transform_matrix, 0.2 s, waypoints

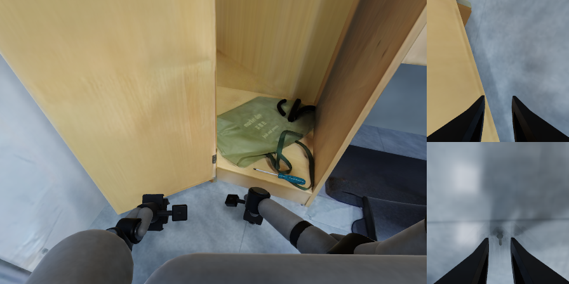R 430 -77 21, -1 0 -100, 94 -34 -1, 21. L 399 228 167, 55 -24 -80, -83 -3 -56, 27. Base. Camera 66 59 814, 70 2 -71, 2 -100 -1
right matrix: 0.338 0.941 -0.008 0.430 0.941 -0.338 -0.001 -0.077 -0.004 -0.007 -1.000 0.021; gripper: 0.021
left matrix: -0.109 -0.825 0.554 0.399 -0.970 -0.033 -0.241 0.228 0.217 -0.564 -0.797 0.167; gripper: 0.027
base: 0.000 0.000 0.000

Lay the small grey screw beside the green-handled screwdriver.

right matrix: 0.335 0.942 -0.012 0.428 0.942 -0.335 0.001 -0.073 -0.003 -0.012 -1.000 0.017
left matrix: -0.108 -0.827 0.552 0.399 -0.971 -0.031 -0.236 0.227 0.212 -0.562 -0.800 0.167; gripper: 0.028
